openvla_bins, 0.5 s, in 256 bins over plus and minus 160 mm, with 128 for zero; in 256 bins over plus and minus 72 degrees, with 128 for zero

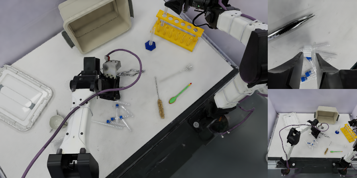R 149 -371 709, -86 -42 29, -49 85 -21, 41. L -79 29 755, 43 3 90, 89 16 -43, 21. Camera 791, -1 -24 -97

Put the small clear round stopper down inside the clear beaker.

128 128 130 128 128 128 113 128 128 129 128 128 128 19
